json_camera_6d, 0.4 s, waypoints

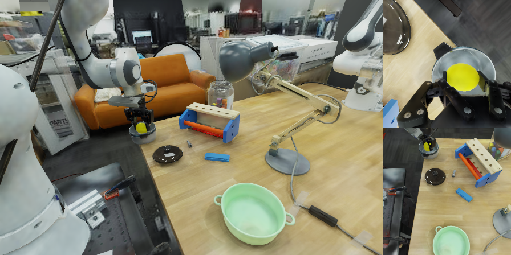R -232 4 826, 6 88 47, -94 -11 31, 61. Camera 455, -5 -87 -49
{"arm": {"position": [-0.232, 0.004, 0.826], "rotation": [-0.325, 0.461, -0.826, -0.944, -0.107, 0.312], "gripper": 0.061}}

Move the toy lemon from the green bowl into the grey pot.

{"arm": {"position": [-0.232, 0.018, 0.841], "rotation": [-0.326, 0.482, -0.813, -0.944, -0.116, 0.310], "gripper": 0.022}}
